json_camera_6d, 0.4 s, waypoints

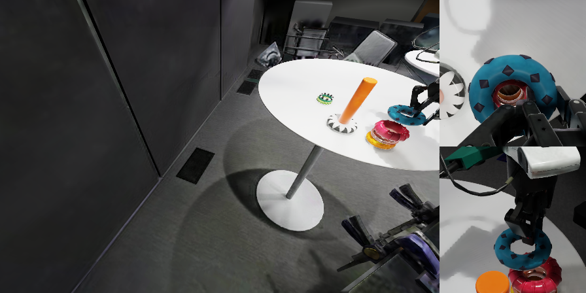R 627 -86 546, 2 69 72, 69 51 -50, 29. Camera 452, 0 -68 -73
{"arm": {"position": [0.627, -0.086, 0.546], "rotation": [0.720, -0.511, 0.470, 0.694, 0.515, -0.504], "gripper": 0.029}}

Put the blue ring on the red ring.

{"arm": {"position": [0.607, -0.069, 0.541], "rotation": [0.738, -0.492, 0.462, 0.675, 0.543, -0.500], "gripper": 0.000}}
